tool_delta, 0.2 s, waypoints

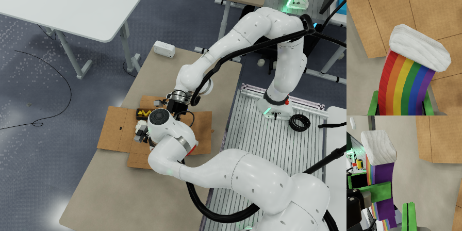R -11 1034 497, -29 48 -83, 16 88 45, 0. L -37 1033 410, 1 100 1, 34 -1 94, 41. Camera 1169, 0 86 51, 100 0 0

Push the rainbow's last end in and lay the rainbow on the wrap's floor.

R480503490501500501500 L500499500500500501460
